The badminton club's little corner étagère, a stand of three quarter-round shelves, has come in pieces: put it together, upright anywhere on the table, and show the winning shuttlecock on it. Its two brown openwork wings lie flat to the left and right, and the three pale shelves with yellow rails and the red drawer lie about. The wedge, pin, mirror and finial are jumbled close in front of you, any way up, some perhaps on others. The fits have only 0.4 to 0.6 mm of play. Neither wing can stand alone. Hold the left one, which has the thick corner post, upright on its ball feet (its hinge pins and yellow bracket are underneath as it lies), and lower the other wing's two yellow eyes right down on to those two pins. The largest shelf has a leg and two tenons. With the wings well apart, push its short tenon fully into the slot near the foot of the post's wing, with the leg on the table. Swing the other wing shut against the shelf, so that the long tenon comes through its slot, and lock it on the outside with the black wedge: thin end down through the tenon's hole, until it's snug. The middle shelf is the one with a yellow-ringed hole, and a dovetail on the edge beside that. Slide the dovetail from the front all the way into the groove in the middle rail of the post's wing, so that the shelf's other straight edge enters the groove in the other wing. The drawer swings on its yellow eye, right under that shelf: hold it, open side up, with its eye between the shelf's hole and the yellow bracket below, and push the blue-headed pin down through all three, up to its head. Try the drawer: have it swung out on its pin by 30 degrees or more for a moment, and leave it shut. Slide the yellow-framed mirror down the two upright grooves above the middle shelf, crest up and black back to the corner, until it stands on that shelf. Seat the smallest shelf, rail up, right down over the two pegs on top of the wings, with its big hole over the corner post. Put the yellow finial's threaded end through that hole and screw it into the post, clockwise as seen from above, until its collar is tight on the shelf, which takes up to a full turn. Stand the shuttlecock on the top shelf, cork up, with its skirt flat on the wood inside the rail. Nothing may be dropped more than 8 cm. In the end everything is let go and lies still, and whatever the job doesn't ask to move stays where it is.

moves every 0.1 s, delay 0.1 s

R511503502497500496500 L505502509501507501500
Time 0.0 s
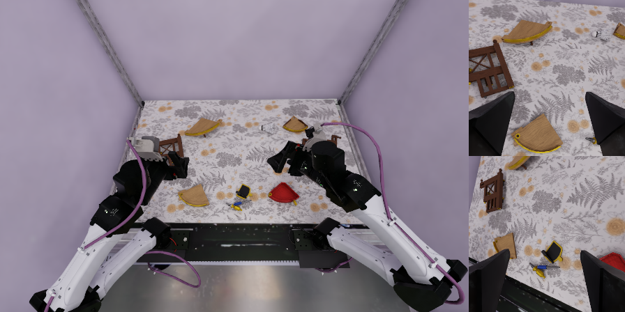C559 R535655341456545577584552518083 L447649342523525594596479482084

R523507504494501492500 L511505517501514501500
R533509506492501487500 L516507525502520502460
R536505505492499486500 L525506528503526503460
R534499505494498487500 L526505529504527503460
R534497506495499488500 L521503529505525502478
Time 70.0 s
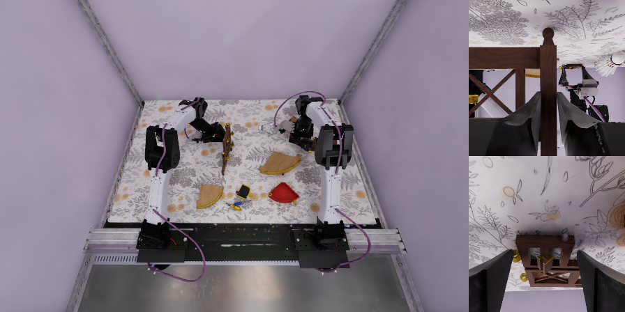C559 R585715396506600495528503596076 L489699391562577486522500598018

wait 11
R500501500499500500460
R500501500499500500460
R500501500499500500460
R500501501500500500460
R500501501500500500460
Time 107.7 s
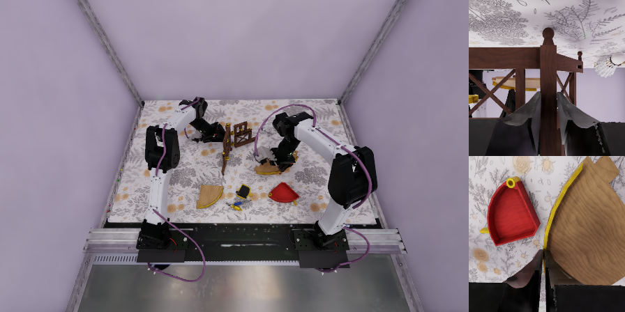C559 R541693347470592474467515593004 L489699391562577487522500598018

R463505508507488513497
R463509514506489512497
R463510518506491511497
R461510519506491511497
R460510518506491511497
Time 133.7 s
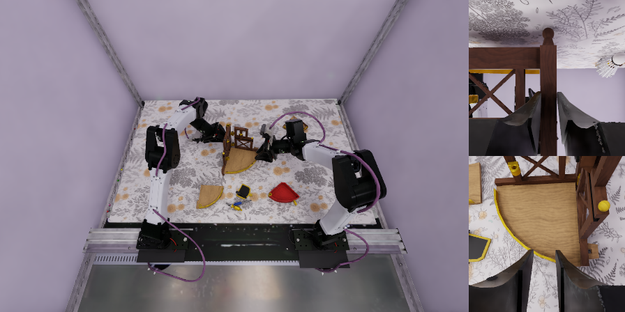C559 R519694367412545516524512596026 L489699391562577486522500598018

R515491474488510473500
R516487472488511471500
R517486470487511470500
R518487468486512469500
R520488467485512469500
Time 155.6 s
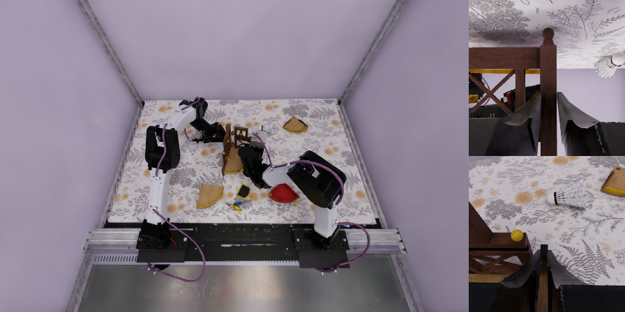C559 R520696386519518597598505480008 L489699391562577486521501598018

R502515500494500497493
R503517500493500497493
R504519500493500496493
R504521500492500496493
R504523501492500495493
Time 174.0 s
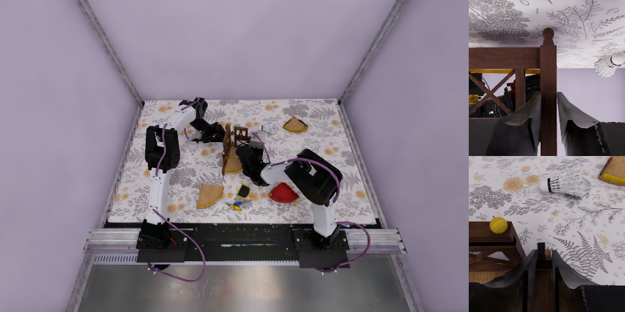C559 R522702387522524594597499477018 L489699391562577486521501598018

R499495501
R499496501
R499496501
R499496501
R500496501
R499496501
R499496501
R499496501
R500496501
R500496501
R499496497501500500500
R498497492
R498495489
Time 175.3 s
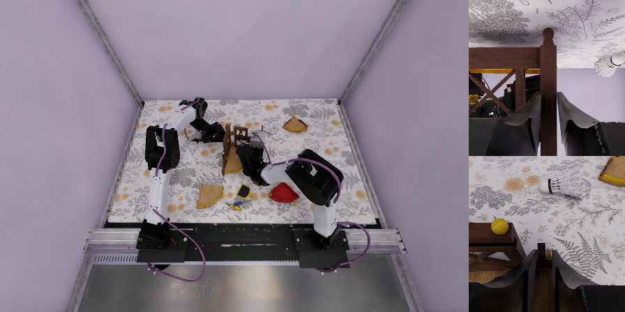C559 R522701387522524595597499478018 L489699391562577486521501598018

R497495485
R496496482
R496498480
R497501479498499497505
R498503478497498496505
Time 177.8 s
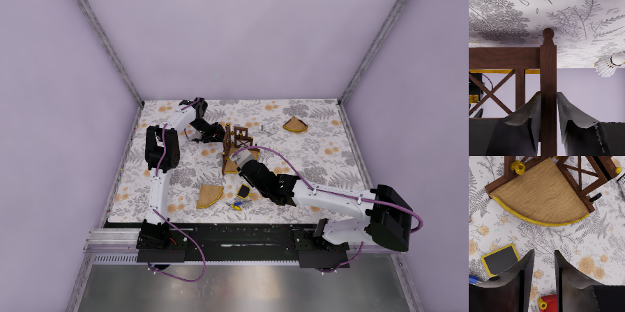C559 R509684345461556573572469562024 L489699391562577486521501598018

R473523477490471487500
R474527476490471486500
R475529475489471485500
R476528475490471486500
R476527475490471486500
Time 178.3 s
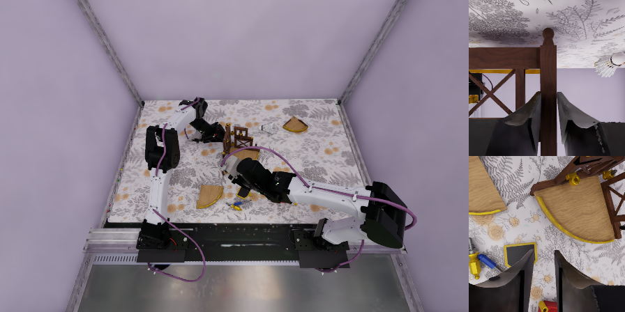C559 R499687339446565553545469584024 L489699391562577486521501598018

R477528474490471486500
R477528473489471486500
R478529473489470486500
R479529472489470486500
R481530472489470486500
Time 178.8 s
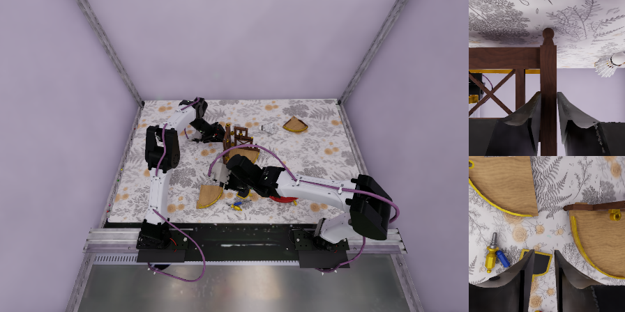C559 R489690334439573529514473595024 L489699391562577486521501598018

R482530471489470486500
R483530470488470486500
R484529469488471486500
R484529468488471486500
R486529469488472486500
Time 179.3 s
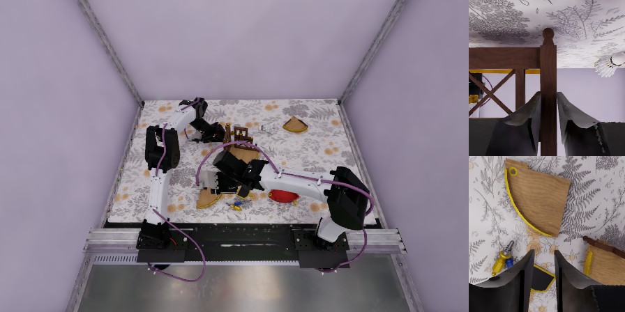C559 R479692328440580504481481596024 L489699391562577486521501598018

R488530470488473486500
R493529473489477487500
R497528475490481487500
R499526477491485489500
R499525480491487490500
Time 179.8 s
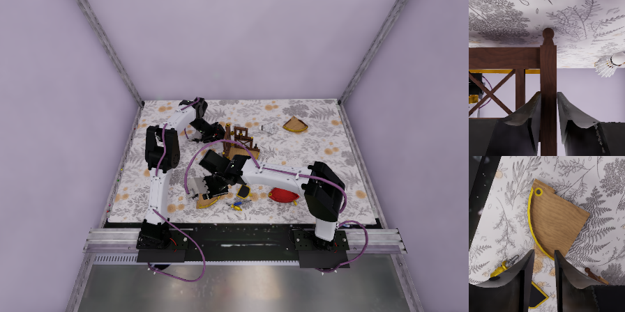C559 R472695324446583486458487590024 L489699391562577486521501598018

R502524482492491491500
R504526484492493491500
R506528484493495491500
R505530485493496491500
R504531485494497492500
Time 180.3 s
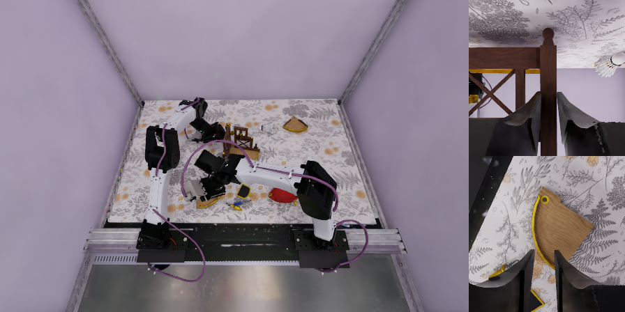C559 R470697323448584482452489587024 L489699391562577486521501598018

R503531486494497492500
R503527487494497493500
R504526488494498493500
R504524489494498493500
R504523489495498494500
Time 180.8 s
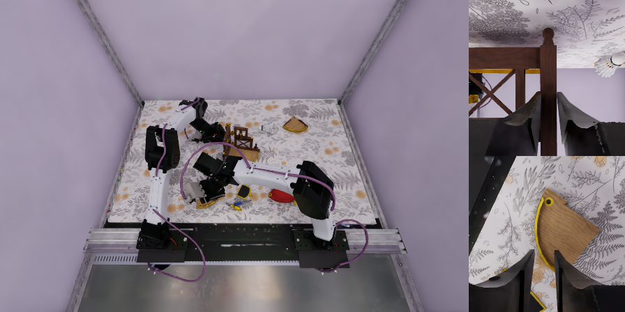C559 R470699322450584481451491587024 L489699391562577486521501598018

R504523489495498494500
R504522489495498494500
R505521490495498494500
R505515492496499495500
R505506495497499497500
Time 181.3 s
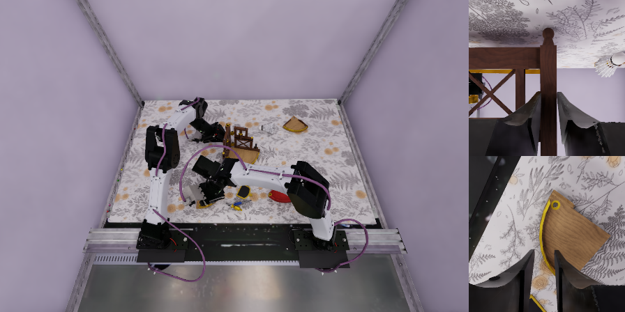C559 R470704320453585477449496586024 L489699391562577486521501598018

R504500497
R504499498
R503499499
R501498501
R501498501
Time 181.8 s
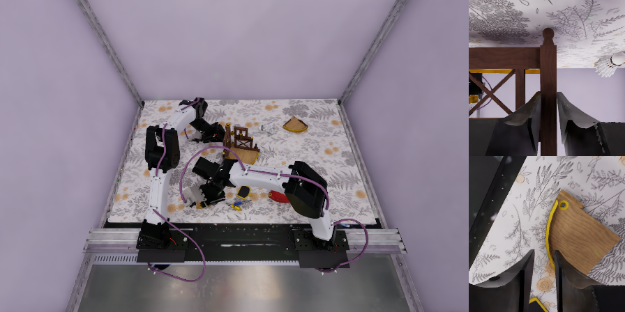C559 R471705319455586475449498586024 L489699391562577486521501598018

R500498501
R499498502
R499498502
R499498502
R499498502
R499498502
R499498502
R499498501
R499498501
R499498501
R499498501
R496504501
R493508501501501502500
R491512501
R491513501
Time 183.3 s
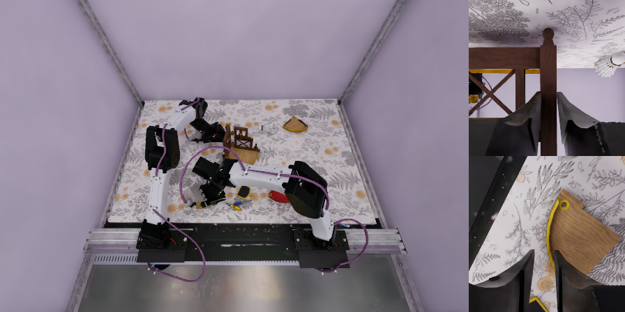C559 R470705319454585475449497586024 L489699391562577486521501598018

R494517499
R497521497
R498523496498501497500
R500523495498500497500
R501524494498500496500
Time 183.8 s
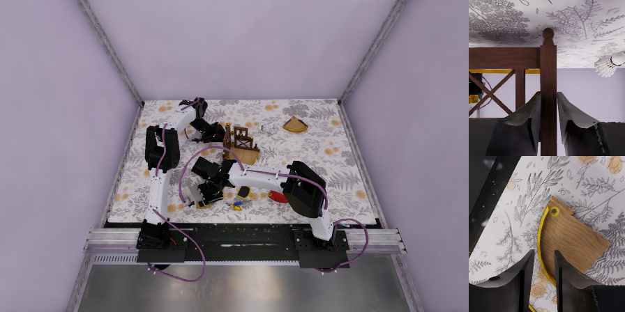C559 R468706320452585476449495586024 L489699391562577486521501598018

R501523493498500497500
R501520493498500497500
R501519493498501497500
R502518493498501497500
R503517493498501497500
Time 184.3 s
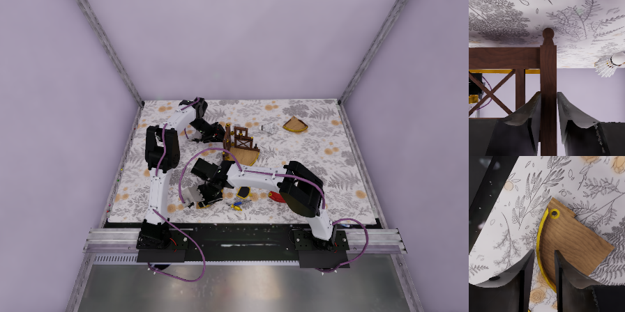C559 R467708320452585476449495586024 L489699391562577486521501598018

R503516493498501497500
R504517493498501496500
R504516494498501496500
R503511496
R502504499
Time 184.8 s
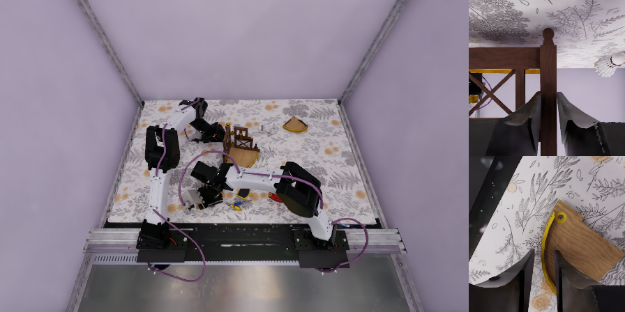C559 R468712318455586474449499586024 L489699391562577486521501598018

hold
R499497502
R499497502
R500497502
R500497502
R500497502
R500498502
R500498502
R500498501
R500497501
R500497501
R500497501
R500498501
R499498501
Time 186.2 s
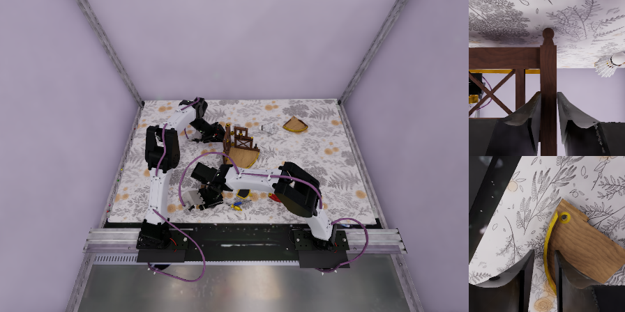C559 R468713318455586475449499586024 L489699391562577486521501598018

R499498501
R499498501
R499497501
R499498500500499501476
R499498500500500501476
R500498500500500501485
R500498500
R500498500
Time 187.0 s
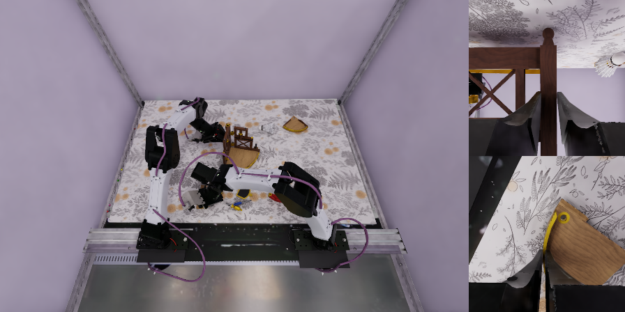C559 R468713318455586475449499586004 L489699391562577486521501598018

R499498500
R499498500
R499498500
R499498500
R499498500
R499498500
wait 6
R501497499
R502494499500500499497
R502490499
R503487499
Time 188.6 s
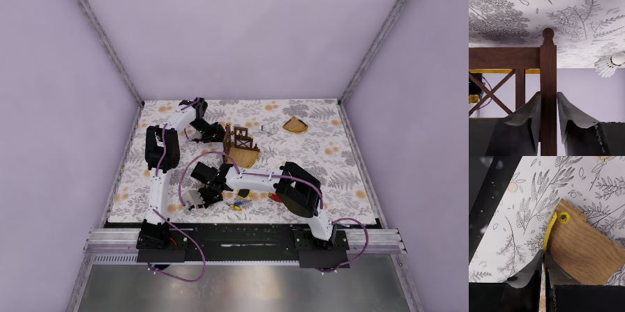C559 R468711318454585475449498586004 L489699391562577486521501598018

R503485500
R502483501
R504482501
R507483501
R513484500
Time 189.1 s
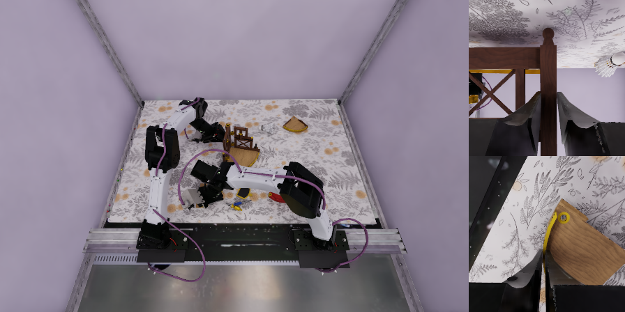C559 R469707318455586475449498586004 L489699391562577486521501598018

R517485500
R527483499499501497497
R537483498498501496497
R550479498497501494497
R558474499497501494497
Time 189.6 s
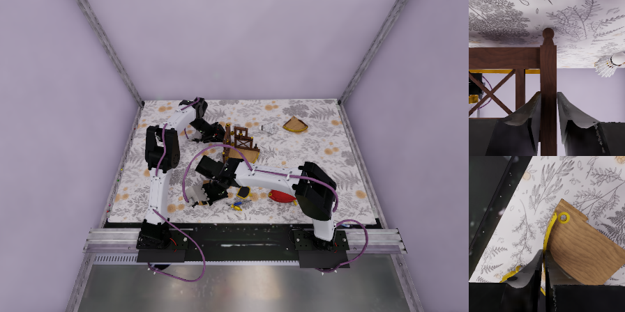C559 R476698318453585477450496587004 L489699391562577486521501598018

R561471507497502494497
R563470513496503493497
R558474519496504493497
R555478521495504493497
R542483521496503494497
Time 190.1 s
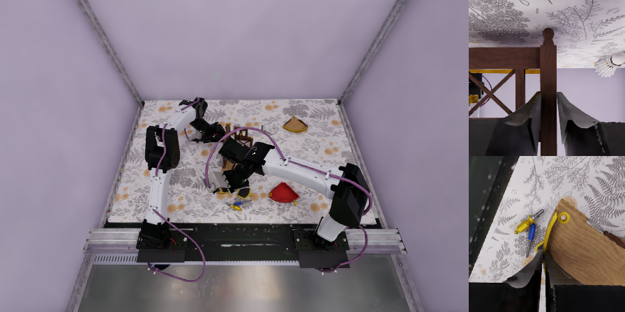C559 R496684326453586480457497590004 L489699391562577486521501598018

R530484522497502496497
R514491522498501498497
R504499521497501498497
R496509519496500497497
R492518518495500496497
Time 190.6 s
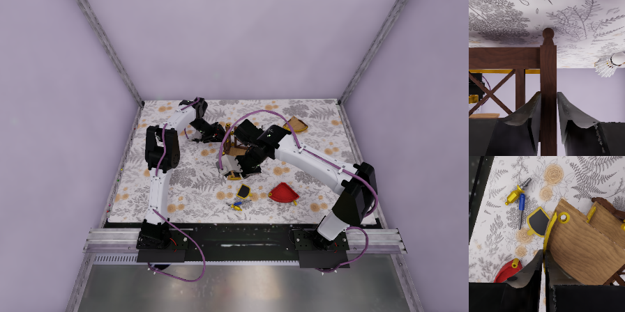C559 R502677335451586485461494592004 L489699391562577486521501598018

R491523516494500495497
R491523515495500496497
R493516512496500497497
R493514512496500498497
R493512513497500498497
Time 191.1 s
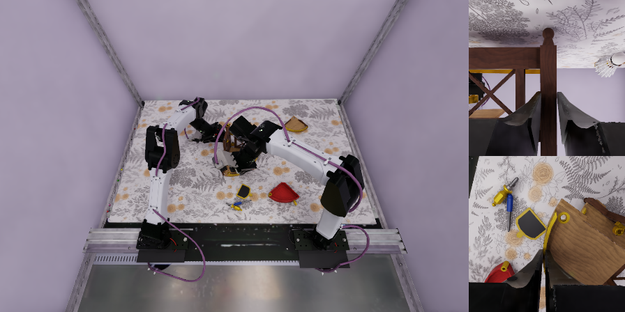C559 R500681340453586483461497592004 L489699391562577486521501598018

R492512514497500498497
R495513511496500497497
R496513509496500497497
R497513509496500497497
R498513509496500497497
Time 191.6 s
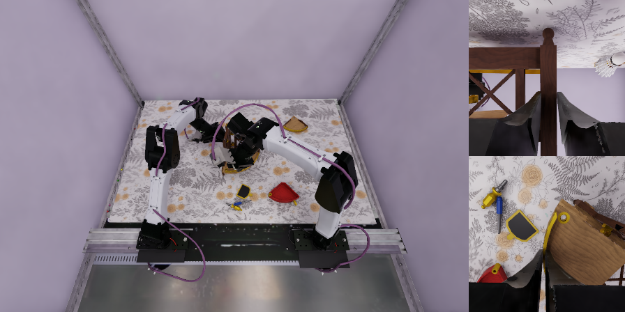C559 R497681344452586484462496592004 L489699391562577486521501598018

R498514509495500497497
R499514508495500496497
R500514505495500496497
R500513502495499496497
R502513500495499496497
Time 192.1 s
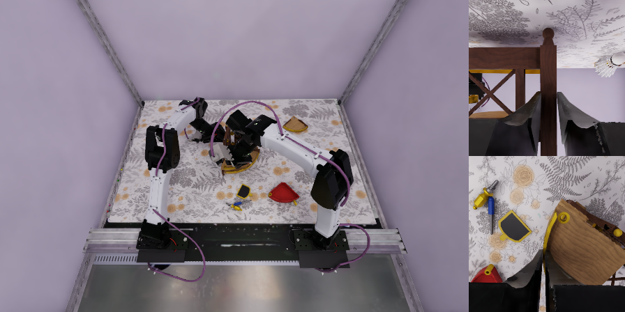C559 R496682347451586485462495592004 L489699391562577486521501598018

R502513500495499496497
R502514500495500497497
R502514500495500496497
R501513500495500497497
R501508499497500498497
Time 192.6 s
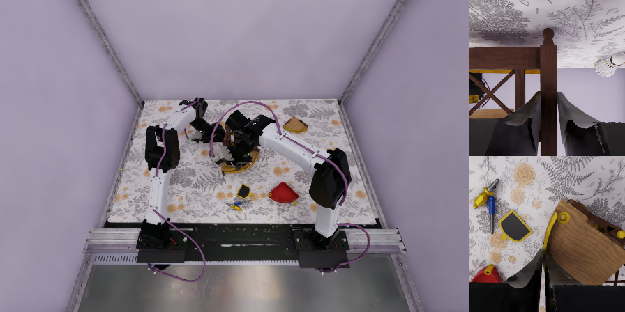C559 R496684347454587482462499592004 L489699391562577486521501598018

R501502499
R500497499
R500497499
R500497499
R500497500
R500497500
R500497500
R500497500
R500497500
R500498500
R500497500
R500497500
R500497500
R500498500
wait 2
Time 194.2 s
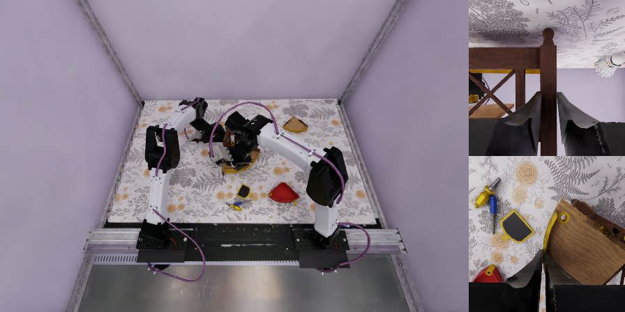C559 R496685347454587481462500592004 L489699391562577486521501598018

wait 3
R500501503499500499497
R500501506
R500501510498501498497
R499502513498501498497
R499507510497501497497
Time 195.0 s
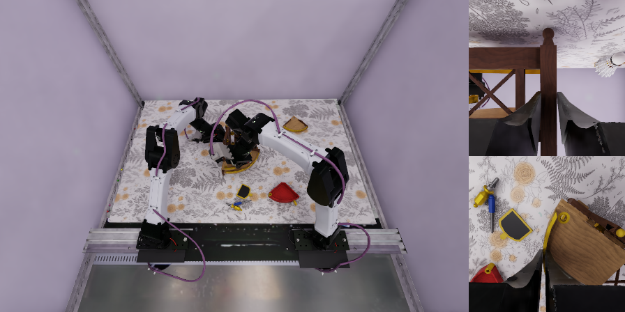C559 R496681349452586483463498593004 L489699391562577486521501598018

R500513507496500496497
R500514508496500496497
R499511510497500497497
R499510512498500498497
R499510515
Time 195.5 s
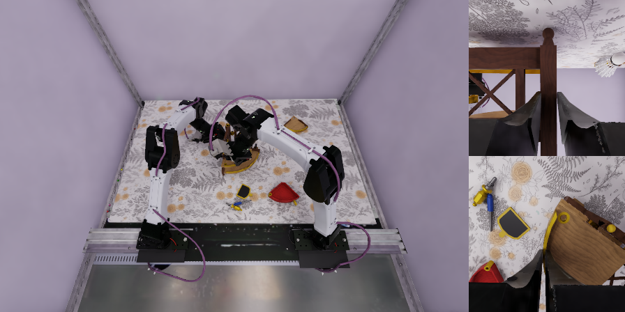C559 R496681350453586480463501593004 L489699391562577486521501598018

R499511515
R498511514
R498512514
R497512514
R497512514
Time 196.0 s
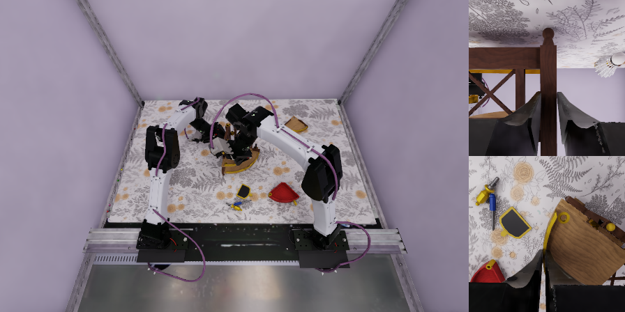C559 R497681350453586478463503593004 L489699391562577486521501598018

R497512514
R497512514
R497510513503500499497
R496505512505500500497
R499500504
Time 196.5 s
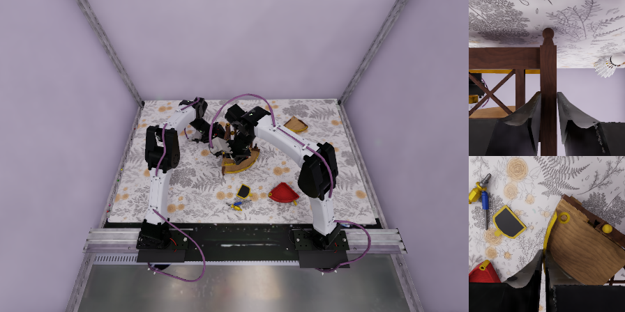C559 R496685355455587480463502593004 L489699391562577486521501598018

R500495494
R500495494
R501495495
R501495496
R502495496
R502495496
R502495496
R501495496
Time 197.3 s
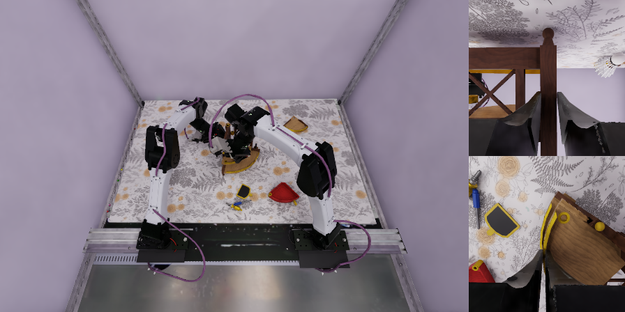C559 R496685355455587481463502593004 L489699391562577486521501598018

R501496496
R501498496
R501500496
R501500496
R501500496
R501500496
R501500496
R500500497
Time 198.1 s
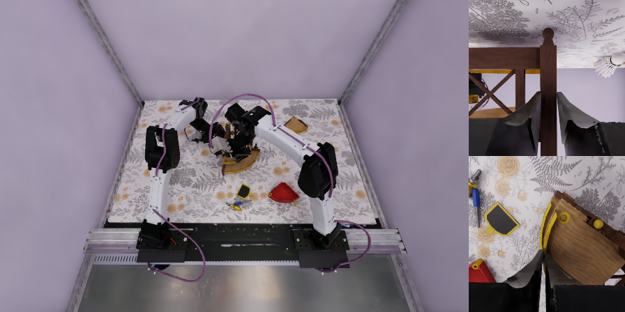C559 R496684355455587482463500593004 L489699391562577486521501598018

R500500497
R500500497
R499500498
R499501498
R499501498
hold
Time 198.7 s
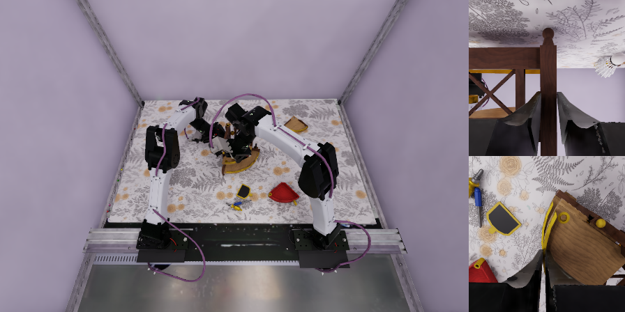C559 R497684355455587481463501593004 L489699391562577486521501598018

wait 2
R500501501
R500500503
R500500504
R500500505
R500500508
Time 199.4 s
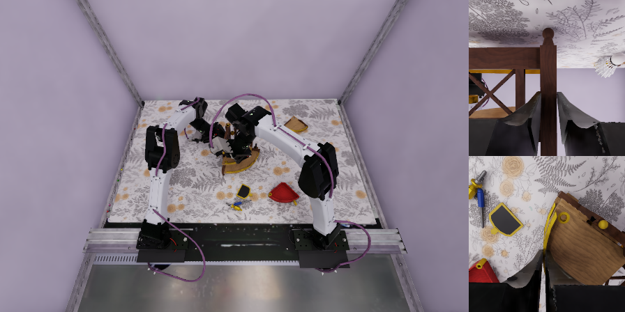C559 R497684354455587480463502593004 L489699391562577486521501598018

R499500509500500501497
R499501510
R499502512
R498503511
R497503511
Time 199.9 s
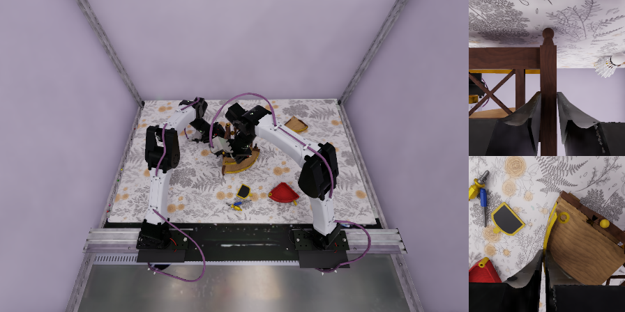C559 R497683353456587479463503593004 L489699391562577486521501598018

R497503511
R497503511
R497503511
R497504511
R497504510
R497504510
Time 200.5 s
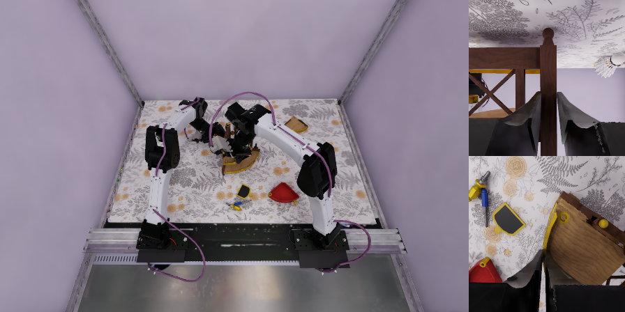C559 R497683354455587478463504593004 L489699391562577486521501598018

R498504508
R499504506
R499503503
R500503502
R500503502
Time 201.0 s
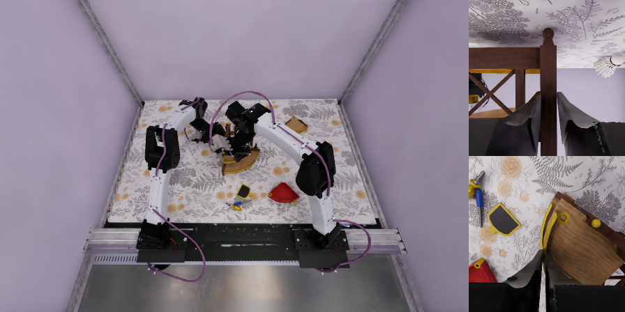C559 R496683356454586479463503593004 L489699391562577486521501598018

R500502502
R500502502
R500502502
R500502502
R500502502
R500502502
R500502502
R500502502
R500502501
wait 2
R499500497
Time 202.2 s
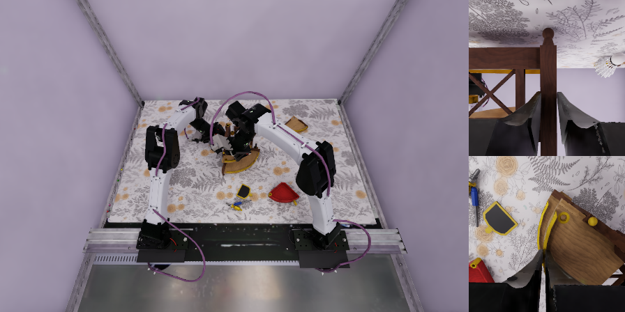C559 R496684357454587480463501593004 L489699391562577486521501598018

R499500497
R501500501
R503500505
R503500508
R503500510
R504500512
R503500512501500499497
R503499509
